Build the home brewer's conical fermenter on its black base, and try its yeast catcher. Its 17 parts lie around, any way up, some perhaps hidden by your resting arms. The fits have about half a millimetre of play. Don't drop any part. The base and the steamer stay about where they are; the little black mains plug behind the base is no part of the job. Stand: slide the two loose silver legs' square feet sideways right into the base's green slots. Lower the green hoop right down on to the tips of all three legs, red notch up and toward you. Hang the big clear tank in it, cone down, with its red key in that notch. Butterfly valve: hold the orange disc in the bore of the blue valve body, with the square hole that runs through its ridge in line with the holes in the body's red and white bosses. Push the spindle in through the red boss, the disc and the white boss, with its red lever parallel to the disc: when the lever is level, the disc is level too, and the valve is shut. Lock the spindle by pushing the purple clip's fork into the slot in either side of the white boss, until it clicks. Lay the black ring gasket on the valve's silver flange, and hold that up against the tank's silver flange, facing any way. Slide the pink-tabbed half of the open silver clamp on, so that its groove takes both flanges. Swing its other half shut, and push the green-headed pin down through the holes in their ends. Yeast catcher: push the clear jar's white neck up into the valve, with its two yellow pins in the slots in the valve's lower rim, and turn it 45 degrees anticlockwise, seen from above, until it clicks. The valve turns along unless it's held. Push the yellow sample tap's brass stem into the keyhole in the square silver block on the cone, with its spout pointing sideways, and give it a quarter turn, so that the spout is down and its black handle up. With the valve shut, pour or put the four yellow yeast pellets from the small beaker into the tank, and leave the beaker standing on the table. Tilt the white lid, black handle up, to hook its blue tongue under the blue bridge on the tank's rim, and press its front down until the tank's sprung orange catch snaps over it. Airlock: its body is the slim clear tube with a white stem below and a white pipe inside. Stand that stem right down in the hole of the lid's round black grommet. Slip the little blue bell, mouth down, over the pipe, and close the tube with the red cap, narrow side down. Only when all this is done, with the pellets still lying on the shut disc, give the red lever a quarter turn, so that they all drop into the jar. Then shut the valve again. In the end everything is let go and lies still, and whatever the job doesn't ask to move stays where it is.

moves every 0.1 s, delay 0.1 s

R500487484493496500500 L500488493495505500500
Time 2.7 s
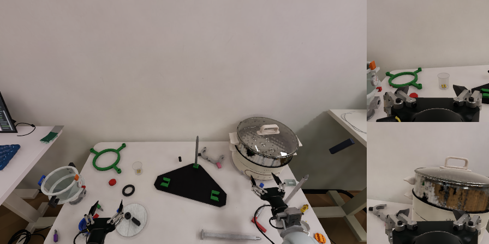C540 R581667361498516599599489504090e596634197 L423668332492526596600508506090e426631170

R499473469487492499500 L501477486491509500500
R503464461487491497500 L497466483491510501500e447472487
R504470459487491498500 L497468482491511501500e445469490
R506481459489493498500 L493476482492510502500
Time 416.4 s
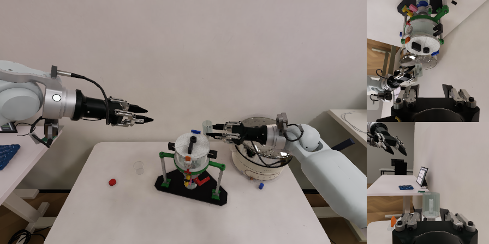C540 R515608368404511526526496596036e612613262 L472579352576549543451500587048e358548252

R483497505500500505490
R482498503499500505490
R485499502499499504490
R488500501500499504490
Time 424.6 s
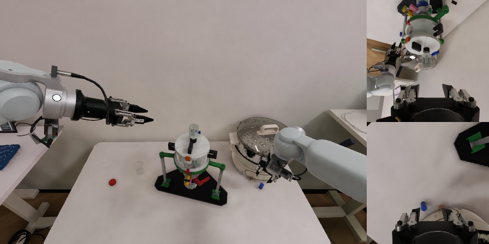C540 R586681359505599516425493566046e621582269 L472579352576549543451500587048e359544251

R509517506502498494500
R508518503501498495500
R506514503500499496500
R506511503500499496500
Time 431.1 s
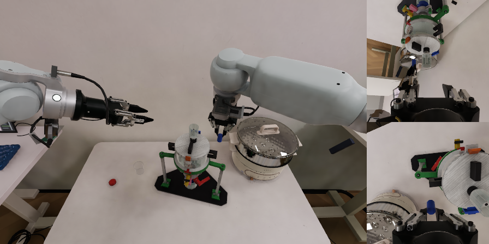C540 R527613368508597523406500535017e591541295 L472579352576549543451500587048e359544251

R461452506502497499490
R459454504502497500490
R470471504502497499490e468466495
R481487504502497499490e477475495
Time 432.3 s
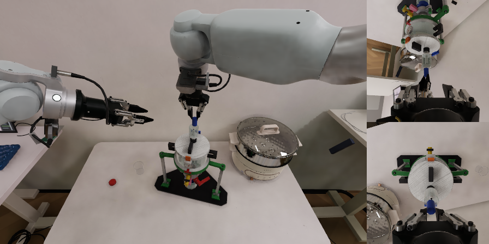C540 R506598370507597525404500527017e569518293 L472579352576549543451500587048e359544251

R499499500e494489494
R502496501
R501497500
R500498500
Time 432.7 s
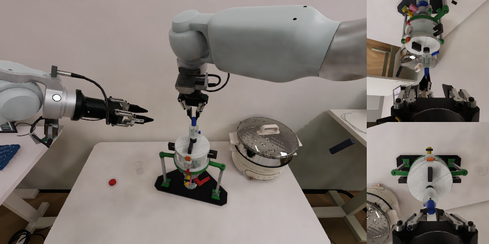C540 R505598370507597525404500526017e567516292 L472579352576549543451500587048e359544251

hold
hold
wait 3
R500505500
R500510501500500501490
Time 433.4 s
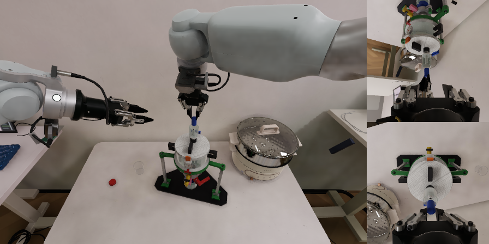C540 R505598370507596526404500526017e567516292 L472579352576549543451500587048e359544251

R501515500
R502518499e498498499
R501513499e496495498
R502508499
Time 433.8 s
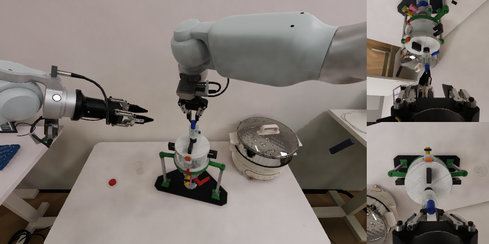C540 R505603371506597525404499527017e567516292 L472579352576549543451500587048e359544251

R500507500
R500509500
R500510499
R500508499
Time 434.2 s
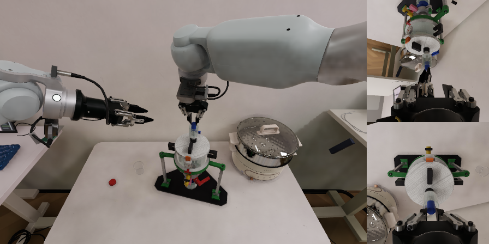C540 R505605371506596526404499527017e567516292 L472579352576549543451500587048e359544251

R500508499
R500509499
R500509499
R501506499
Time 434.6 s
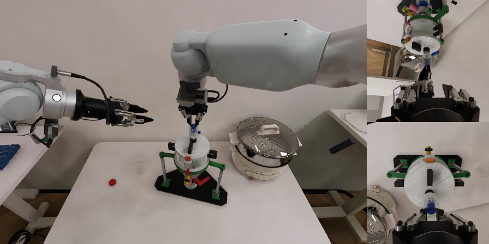C540 R505607371506597526404499526017e567517293 L472579352576549543451500587048e359544251

R501503500
R500502500e498497498
Re498497498
hold
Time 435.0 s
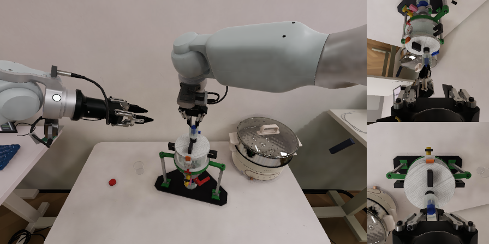C540 R505608371506597525404499527017e567517293 L472579352576549543451500587048e359544251

hold
hold
R500500500500500500514
hold
hold
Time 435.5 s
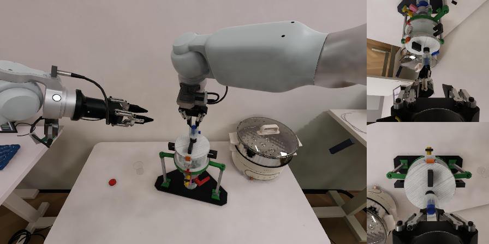C540 R505608371506596525404499527023e566516293 L472579352576549543451500587048e359544251

R500501499500500500496
hold
hold
hold
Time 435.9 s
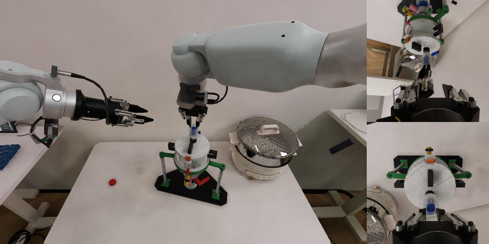C540 R505608370506597525404499526020e566516292 L472579352576549543451500587048e359544251

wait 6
R500494500 L496504503494497496509
R500488500 L491509505488493491509
R500482500 L486514507486491489507
R499481501 L486515507486491489500
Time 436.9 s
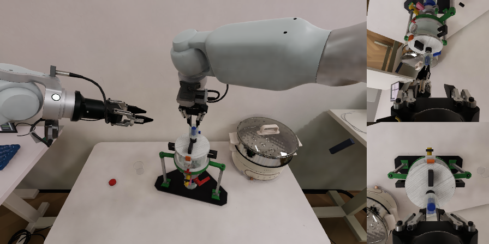C540 R506605370507597525404500527020e566515291 L470581353578547542446516583056e358546251

R499476498 L486515507486491490500
R498472495 L486516507486491490500
R498480497 L486517507486491490500
R499491501 L486518506486491490500
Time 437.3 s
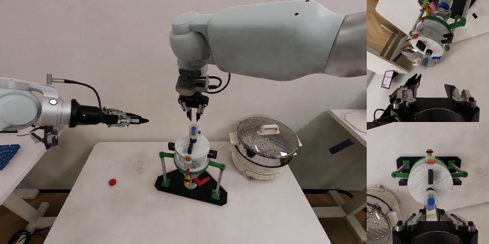C540 R505596369506596526404499527020e566512290 L466586356580543542441540570057e357549249

L485519506486490490500
Re495494496 L485520507485490491500
Re495493495 L485521506485490491500
R501498501 L485521506486490491500
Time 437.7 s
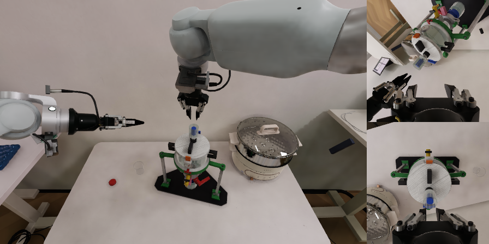C540 R505596369506596525404499527020e566511289 L461593358580541544440561551057e356551248

L484522506486490491500
L484522506486490491500
L483523506485490491500
L484524506485490491500
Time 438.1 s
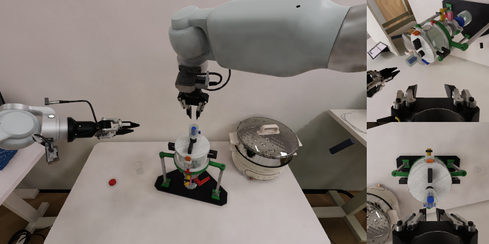C540 R505596369506596525404499527020e565510288 L455600361579540547444578529057e356553248

L484525505485490492500
L483526505486490492500
L483526505486490492500
L482527504485490492500
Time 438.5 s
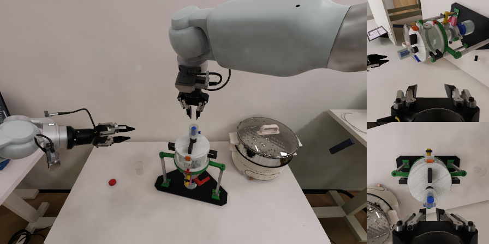C540 R505596369506596525404499527020e565510288 L450609363577540549452588504057e356555248

L483526504485490492500
L483527504485489492500
L483528503486489492500
L483529502486490492500
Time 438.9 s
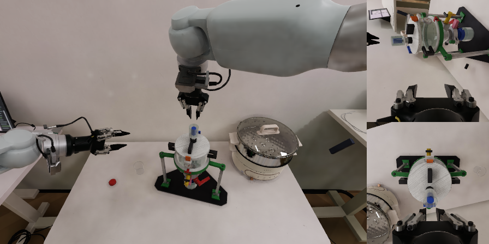C540 R505596369506596525404499527020e565510288 L444619365575541552464591479057e356556248

Re497496497 L483530502485490492500
Re497496497 L483530503485490492500
L483530502486490492500
L482531501486490492500
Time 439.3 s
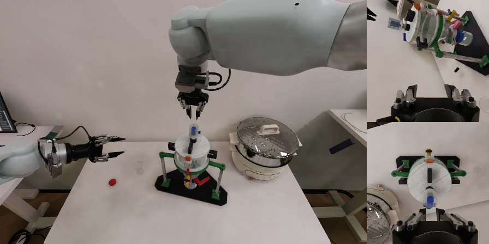C540 R505596369506596526404499527020e564509287 L437629366572543554481588457057e356556250

L482531501485489492500
L482531501485489492500
L482532500486490492500
L482533499486490491500
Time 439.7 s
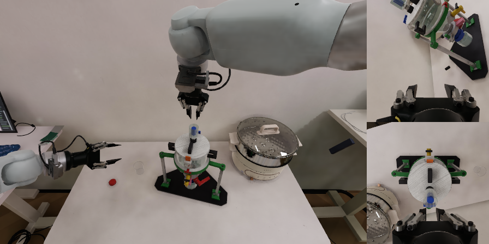C540 R505596369506596525404499527020e564509287 L431640367570545556499578438057e357558253

L482533499486489491500e501512505
L481534499487489492500e500514504
L481533500487489491500
L481533499487489491500
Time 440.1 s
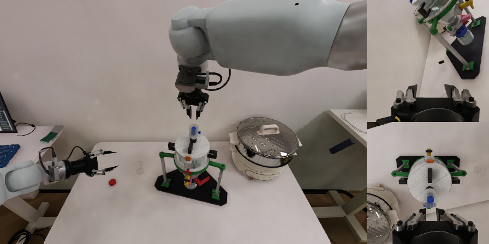C540 R505596369506596525404499527020e564509287 L424652368567546558520564426057e358562256

L481534499487489491500
L480536497487489491500
L480536497488489491500e502517505
L480536497488488491500e501519503
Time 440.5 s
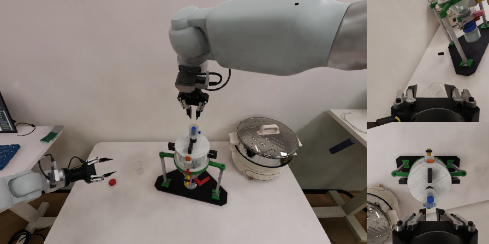C540 R505596369506596525404499527020e564509287 L417665368564548560540546421057e359566260

L480536498488487491500
L481536498489488491500
L487524498493493495500
L486524497494493495500
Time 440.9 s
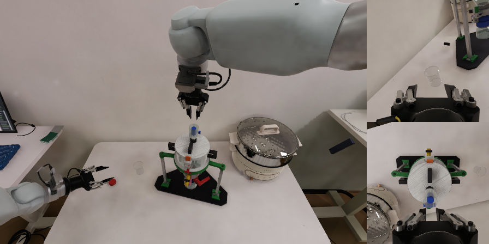C540 R505596369506596525404499527020e564509287 L410677367560550563557529423057e360572262

L484528499493490493500e502521500
L487527496493493495500e501520498
L485526497494492494500
L485525500495491493500
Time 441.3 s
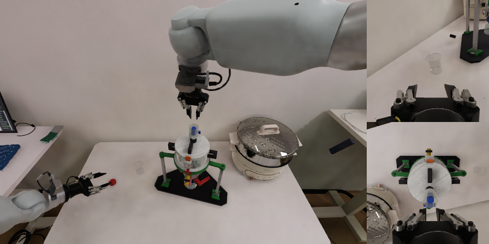C540 R505596369506596525404499527020e564509287 L405686368557549566568517429057e361578263

L486529496494492495500
L491517498496495498500
L493512499497496498500e500512495
L493512500498495497500e501514494
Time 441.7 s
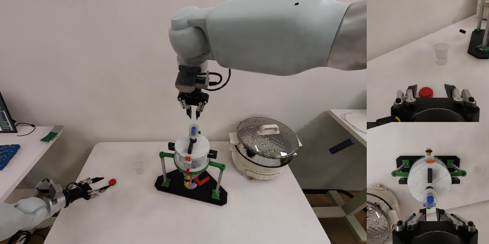C540 R505596369506596525404499527020e564509287 L401694367554550567574508434057e363583264

L491514498497495497500
L493512498497497497500
L495508500498497498500
L495508499499497499500
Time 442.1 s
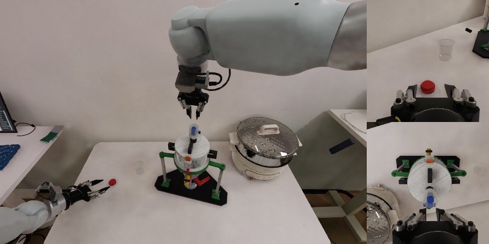C540 R505596369506596525404499527020e564509287 L398699367552551569579503438057e364588263

L496508499499498498500
L496508499499498498500e501510496
L495507500499497499500e500509494
L496504499
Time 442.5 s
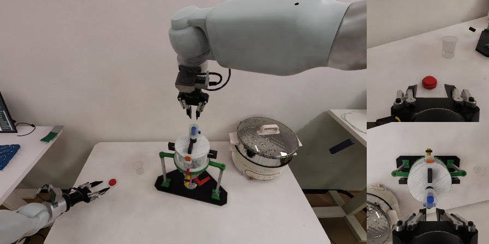C540 R505596369506596525404499527020e564509287 L398701367551550569580500440057e364590263

L497502499
L497501500
L498500500
hold
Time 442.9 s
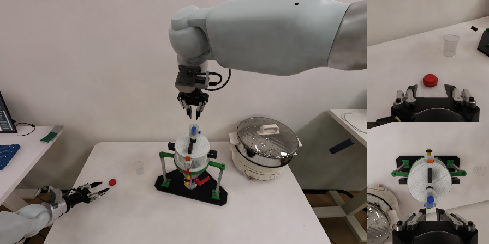C540 R505596369506596525404499527020e564509287 L397702366551551570581500441057e364591263

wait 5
L504505505
L508508510
L510509512499501500500
L507506510
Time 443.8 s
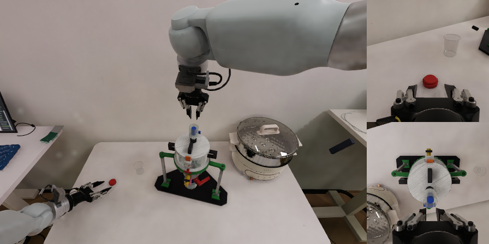C540 R505596369506596525404499527020e564509287 L400704369551551569581500441057e366593265

L504505508
L504504507
L504504505e503508499
L503504505e503509498
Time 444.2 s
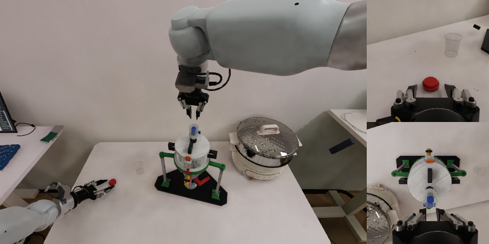C540 R505596369506596525404499527020e564509287 L401706372551551569580500441057e368595267

L504504505
L504504504
L503503502
hold
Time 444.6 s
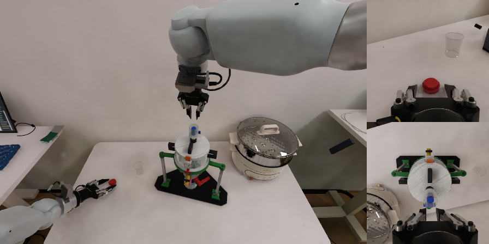C540 R505596369506596525404499527020e564509287 L402707374551551569581500441057e369597267

hold
hold
hold
L500500500500500500460
L500500500500500500460
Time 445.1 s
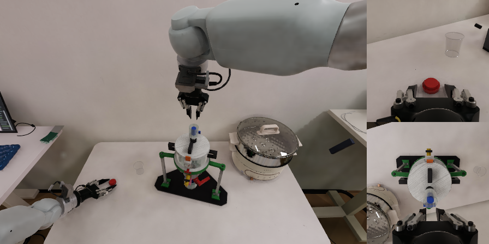C540 R505596369506596525404499527020e564509287 L402707374551551569580500441047e369597267

L500500499500500500460
L500500499500500500465
L500500500500500500465
L500500500500500500465
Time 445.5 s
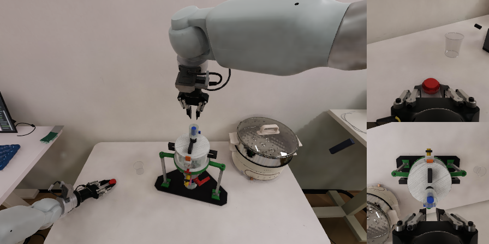C540 R505596369506596525404499527020e565509287 L403707374551551569580500441036e368596266

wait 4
R504499498503496502500 L500485500
R508497496506493503500 L500470500
R510496494504495502500 L500471503
R510495494504495502500 L505470503502503504490
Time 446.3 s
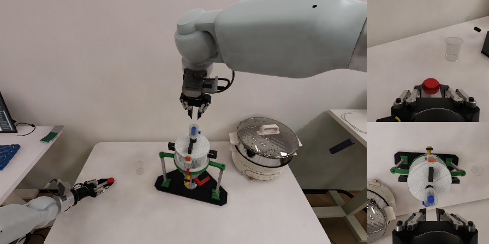C540 R507595368502595531402496520020e570508284 L401699374551551569581500441036e365591264

R510495494507492503500 L508467502502506509490
R508496494504495502500 L504471505502504506490
R509496493504495502500e527505491 L510475505503506508490
R509495495507493503500e533508489 L511477502503509513490e493485490
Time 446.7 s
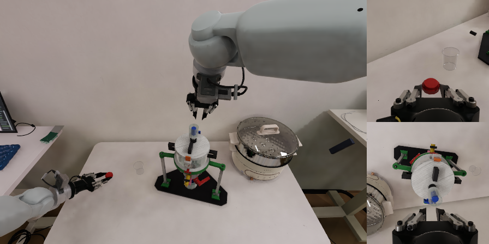C540 R510594367497592538401493511020e580508279 L403691373549557566575511435036e361583261

R511495492507491505500 L513467507505509515490e492484489
R512494491507491504500 L515467509506508514490
R513494492508492504500 L521470508508509514490
R512494492508491504500 L521473507508509514490
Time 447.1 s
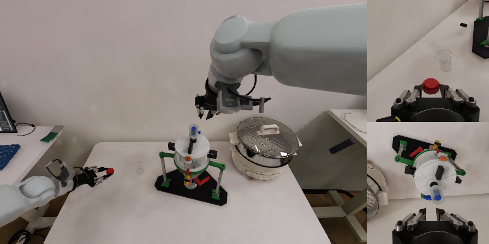C540 R513592364487587547401487497020e593511273 L407680375543562565562532428036e359578258

R513494492507491504500 L522477505509508514490
R513494491507492504500 L522477507510507514490
R512494492508492504500 L524479505510507514490
R511495491508491504500 L525477506511507513490
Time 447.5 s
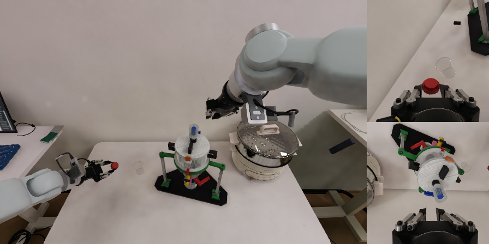C540 R518589362477581554403484482020e606517266 L415673377537562570545554429036e358575257

R512495492508491505500 L524478506512507512490
R513494492507492505500 L524478506512507512490
R513494492507492504500 L524479505512506512490
R512494492508492504500 L525477506513506512490
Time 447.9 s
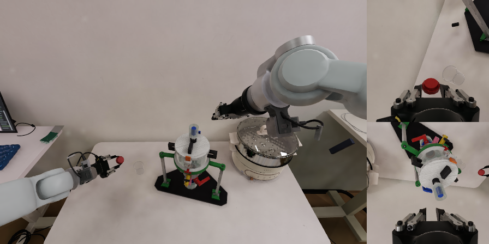C540 R522587359466573559407483467020e617527257 L423664380532555577527572437036e359574258

R512495492508492505500 L525478505514506511490
R512495492507492505500 L525477506514506511490e502506503
R513496492507492504500e520526474 L524478505514506510490e502507503
R513496493507491504500e517525474 L524476505515506509490
